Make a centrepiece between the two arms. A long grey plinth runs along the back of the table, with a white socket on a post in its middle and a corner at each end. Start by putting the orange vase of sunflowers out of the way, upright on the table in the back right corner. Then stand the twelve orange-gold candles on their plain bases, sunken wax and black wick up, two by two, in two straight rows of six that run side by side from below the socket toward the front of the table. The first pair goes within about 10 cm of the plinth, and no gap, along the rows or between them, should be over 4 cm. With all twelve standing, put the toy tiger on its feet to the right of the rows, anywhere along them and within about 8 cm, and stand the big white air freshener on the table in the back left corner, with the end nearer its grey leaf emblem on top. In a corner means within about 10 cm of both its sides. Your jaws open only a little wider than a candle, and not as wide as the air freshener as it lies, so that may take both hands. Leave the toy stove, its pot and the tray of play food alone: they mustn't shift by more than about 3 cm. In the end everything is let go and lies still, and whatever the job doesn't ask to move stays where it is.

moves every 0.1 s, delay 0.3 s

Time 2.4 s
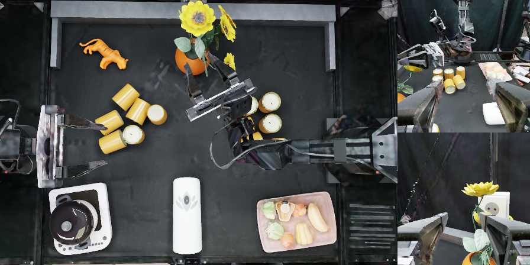C586 R504657304460493592409495460045 L460641255600501499499497400055

R497514499496520499500
R497513498495520500500
R496512498495520501500
R496512499493520503500
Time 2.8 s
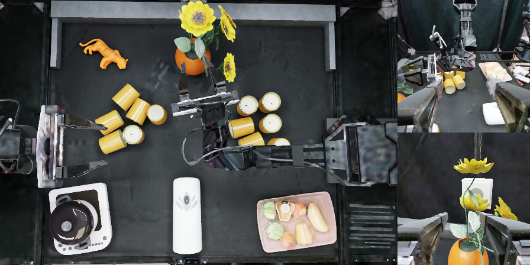C586 R503668306486498599401501486045 L460641255600501499499497400055

R496510499492519504500
R496501499495513504500
R497498501495512505500
R498497503495511505500
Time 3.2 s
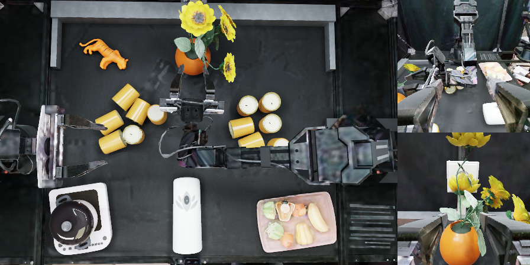C586 R502678305511506599401505511045 L460641255600501499499497400055

R498497503495511505500
R498493503497508505500
R497490502498505505500
R497490502499503505500
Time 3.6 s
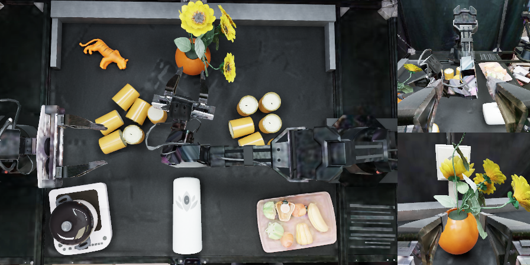C586 R502684306525513596403506525045 L460641255600501499499497400055

R496490502499503505500
R497490502499503504500
R497490503499503504500
R497487502500502504500
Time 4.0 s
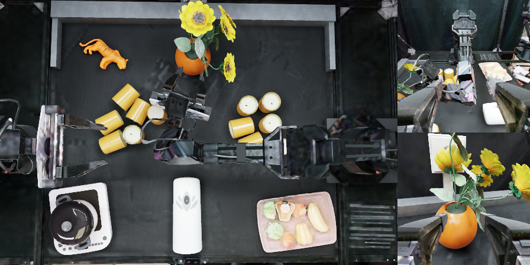C586 R502687306530516594405507530045 L460641255600501499499497400055

R497484502501501504500
R496482501501500505500
R496481502501500505500
R496482501501500505500
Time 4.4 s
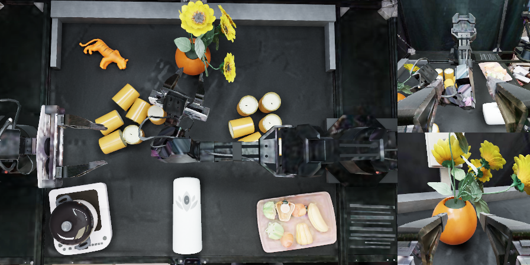C586 R502689306534517593406508533045 L460641255600501499499497400055

R497481501502500505500
R497481502502500505500
R497481501502499504500
R497481502502500504500
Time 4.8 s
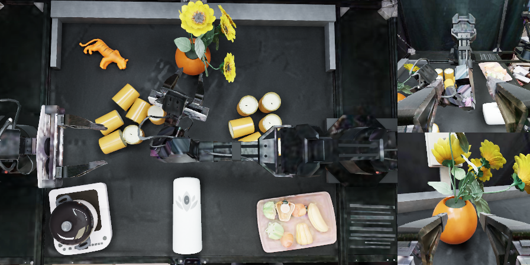C586 R502689306534518592406508533045 L460641255600501499499497400055

R497480502502500505500
R497481502502500505500
R497481502502499505500
R497481502501499505500
R497481502501499505500
R497480501502499505500
R498480502502500505500
R497480501502500505500
R498480502502500504500
R497480501502499505500
R497481502501500505500
R497480501502499505500
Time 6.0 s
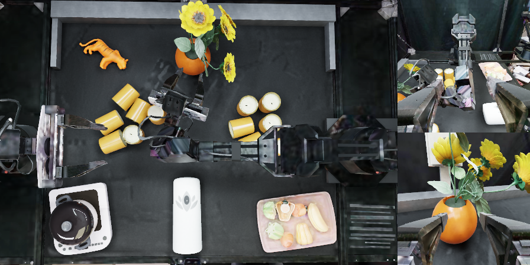C586 R502689306534518592406508533045 L460641255600501499499497400055

R497480501502499505500
R497480501502499504500
R497480502502499505500
R497481502501500504500
R497480501501499505500
R500479512502499505500
R503479523502499505500
R506477531502500505500
R506472531502500506500
R504471525502500506500
R503472519502499506500
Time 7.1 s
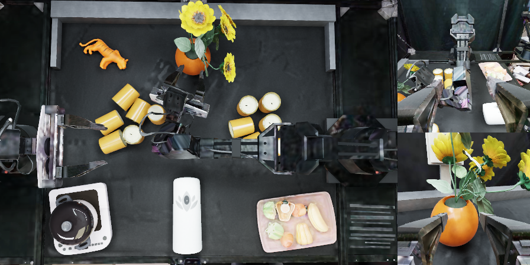C586 R503691311534518592406510533045 L460641255600501499499497400055

R502472517502499506500
R502473515502499506500
R501473514502500506500
R501474511502500506500
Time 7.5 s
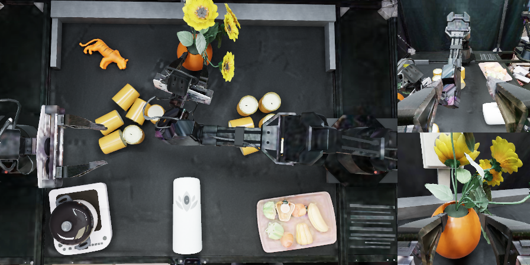C586 R505690318534518592406510532045 L460641255600501499499497400055

R500474510502500506500
R500475509502499506500
R501474511503500506500
R501474510503500506500
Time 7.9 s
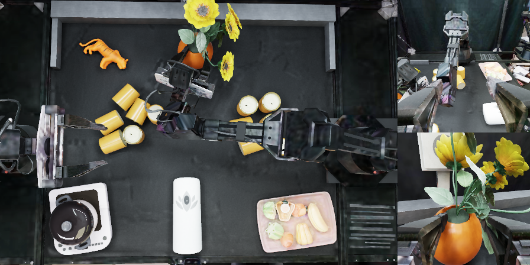C586 R506690321534518592406509533045 L460641255600501499499497400055

R500474507502500506500
R499475504502499505500
R498475502502499505500
R498475502502499506500
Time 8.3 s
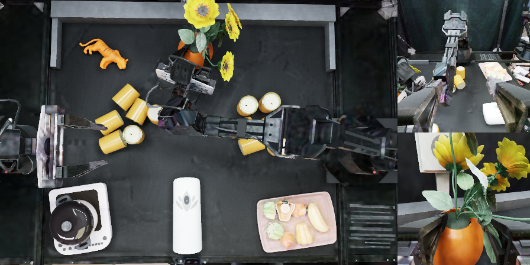C586 R507690324534518592406509533045 L460641255600501499499497400055

R498474502502499506460
R498474502502499506460
R498474502503500506469
R498474502503500506488
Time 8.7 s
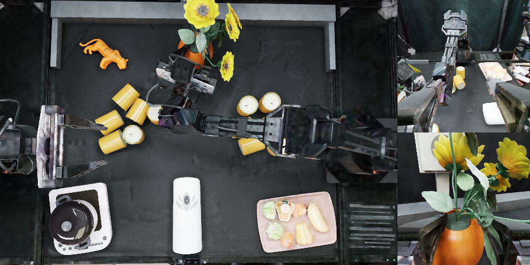C586 R507690324534518592406509533031 L460641255600501499499497400055

R498473502503500506500
R498474502502499506500
R498474502502499506500
R498474502502499506500
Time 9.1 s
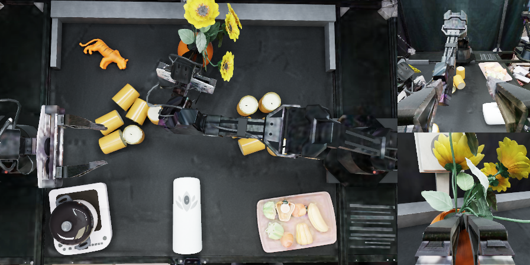C586 R507690324534518592406509533000 L460641255600501499499497400055

R498473502503500506500
R497473502503500506500
R498473502503500506500
R497474502502499506500
R497474502502499506500
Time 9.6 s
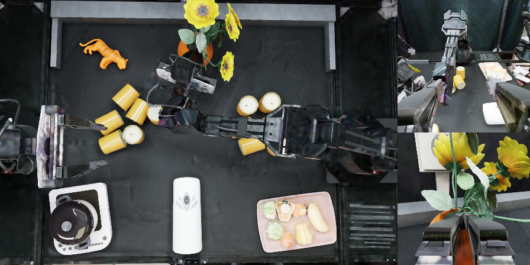C586 R507690324534518592406510533000 L460641255600501499499497400055

R497473502503499506500
R498473502503500506500
R498473502503500506500
R497473502502500506500
R497474502502499506500
R497474502502499506500
R497473502502500506500
R498473502503500506500
R498474502503500506500
R497474502502499506500
R497474502502499506500
R497474502502499506500
R497473502503500506500
R498473502503500506500
R498478502502500505500
R498480502502500505500
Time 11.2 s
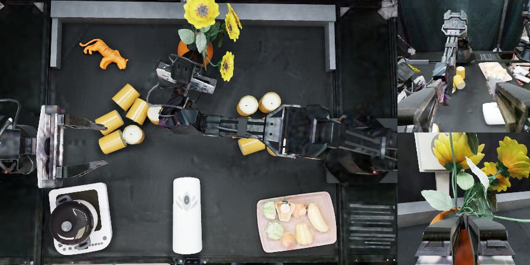C586 R507689324534518592406509533000 L460641255600501499499497400055

R498480501502500505500
R498481501502500505500
R498480501502500505500
R495480494502500504500
R493478487502499504500
R492478484502499505500
R490480482501498504500
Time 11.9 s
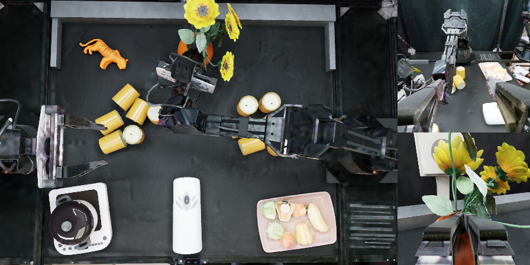C586 R507688324534518592406508533000 L460641255600501499499497400055

R490481485501499504500
R491481487501499505500
R492483488501499504500
R492484488501499503500
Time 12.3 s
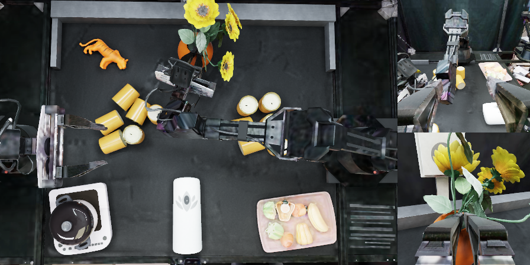C586 R506686320534518592406507534000 L460641255600501499499497400055

R492485488501499503500
R492487488501498503500
R494489490501498503500
R494489493501498503500
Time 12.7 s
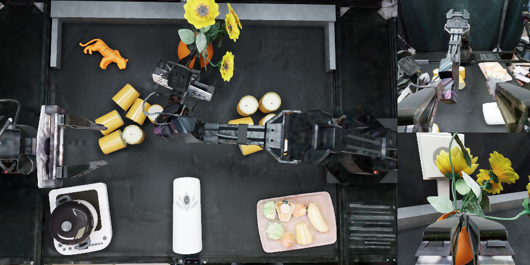C586 R505685318535518592406506534000 L460641255600501499499497400055

R495489495501499503500
R495489496
R496488496501499503500
R496489496
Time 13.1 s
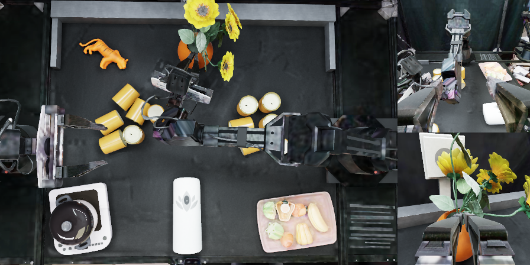C586 R504684316534518592406506534000 L460641255600501499499497400055

R496489496
R496490496
R496490496
R496490496
R495489496
R495489496501499503500
R496490496
R496489496501499503500
R496490496
R496489496
R496490496
R496489496501499502500
R496490496
R496490496501499502500
R495490496501498502500
R495489496501498503500
R495490496501498503500
R495489496501499503500
R495490496
R496490496501499502540
R496489496501499503540
R496491496501498502534
R496490496501498502515
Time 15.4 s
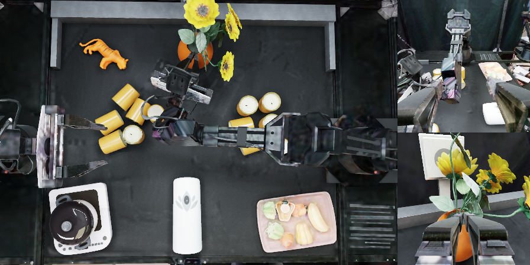C586 R504684316535518592406506534010 L460641255600501499499497400055

R496490496
R496490496
R496490496
R496490497
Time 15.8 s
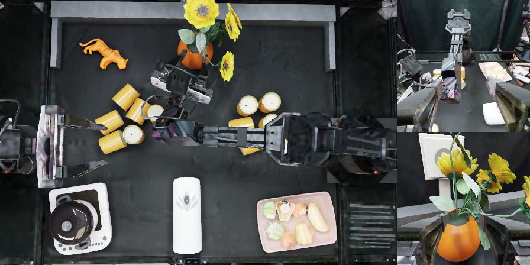C586 R504684316535518592406506534043 L460641255600501499499497400055

R495477492
R495465488
R494467489504492502500
R494474493507484503500
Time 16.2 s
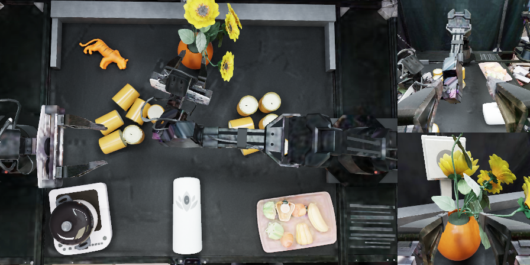C586 R503683315533518593406506533043 L460641255600501499499497400055

R496485497508480502500
R498491499508479500500
R498494500506478501500
R498494499503477503500
